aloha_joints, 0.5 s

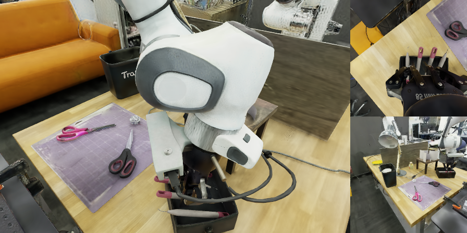R joints -2 32 -25 -129 26 141 -11, 397 -225 73, -21 15 -97, 62 78 -1, 32. Camera 190 -381 486, 61 51 -61, 64 -77 -1
[-0.035, 0.566, -0.445, -2.253, 0.452, 2.464, -0.197, 0.36]

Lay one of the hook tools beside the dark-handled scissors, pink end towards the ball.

[-0.032, 0.564, -0.442, -2.269, 0.482, 2.507, -0.211, 0.36]
